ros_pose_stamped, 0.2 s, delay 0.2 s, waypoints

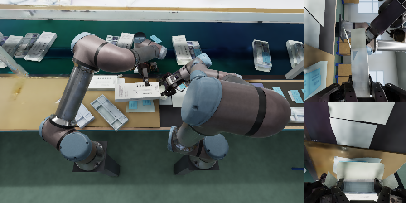R 357 -79 118, -9 68 -72, -99 -13 0, 67. L 380 0 122, -99 -17 0, 0 1 100, 32. Camera -175 -5 930, 49 -3 -87, -1 -100 2
right_pose: {position: {x: 0.3569, y: -0.0789, z: 0.1178}, orientation: {x: -0.699, y: 0.611, z: 0.279, w: 0.247}}
right_gripper: {position: 0.0669}
left_pose: {position: {x: 0.3801, y: -0.0002, z: 0.1222}, orientation: {x: 0.538, y: -0.457, z: -0.455, w: 0.542}}
left_gripper: {position: 0.0317}

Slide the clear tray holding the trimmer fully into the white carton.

right_pose: {position: {x: 0.3566, y: -0.0989, z: 0.1278}, orientation: {x: -0.699, y: 0.611, z: 0.277, w: 0.246}}
right_gripper: {position: 0.0268}
left_pose: {position: {x: 0.3802, y: -0.0007, z: 0.1219}, orientation: {x: 0.541, y: -0.452, z: -0.457, w: 0.542}}
left_gripper: {position: 0.0000}
